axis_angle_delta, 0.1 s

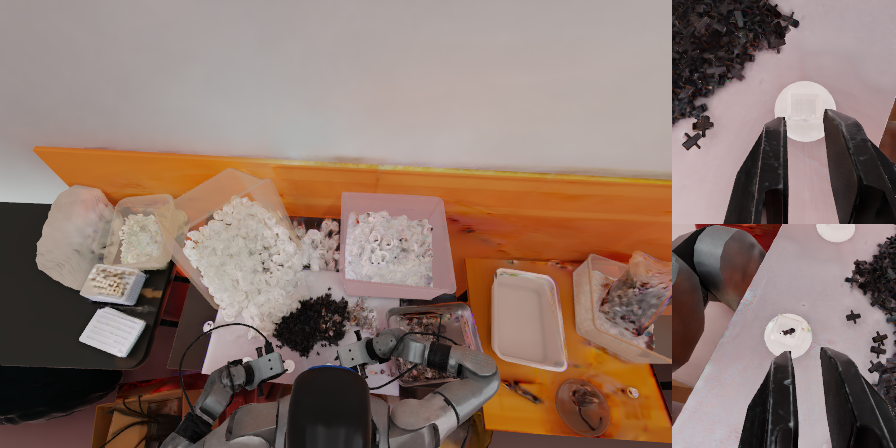R 134 -15 52, -24 70 -67, 94 34 1, 12. L 120 132 18, 24 -65 -72, -93 -36 1, 15. Camera 50 12 1004, 45 0 -89, 5 -100 2

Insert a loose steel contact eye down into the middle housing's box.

right position: 2.0 -2.0 -0.9; rotation: -0.50 -0.24 0.83 27.0; gripper: 1.1
left position: 0.0 0.0 0.0; gripper: 0.0
